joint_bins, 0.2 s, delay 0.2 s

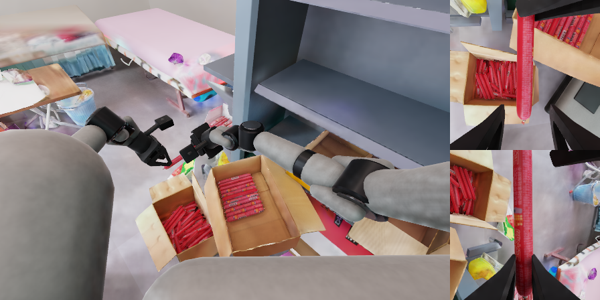R joints -29 -1 -43 -64 -58 -14 -40, 587 160 681, 32 60 -73, 53 53 67, 14. L joints -16 49 -16 -102 6 48 -64, 531 246 688, 15 -48 -87, -79 -59 19, 42. Torso joints 480. Base. Camera 64 58 1217, 69 0 -72, -1 -100 0

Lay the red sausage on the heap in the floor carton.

128 128 128 128 128 128 128 20 128 122 126 133 124 126 131 22 128 128 128 128
